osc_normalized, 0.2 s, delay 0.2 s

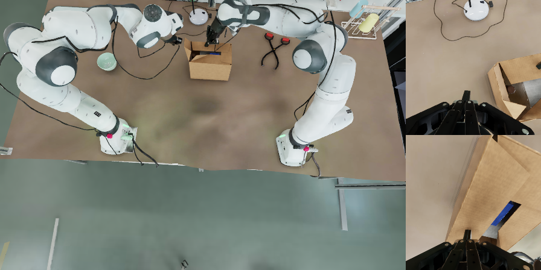R 491 11 192, -20 43 -88, -92 -40 1, 0. L 457 197 233, 37 -8 -93, -21 -98 0, 0. Camera -317 -10 1201, 26 1 -97, 6 -100 1

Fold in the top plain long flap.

[0.001, -0.003, 0.016, 0.000, 0.000, 0.000, 0.99, 0.000, 0.000, 0.000, 0.000, 0.000, 0.000, 1.00]
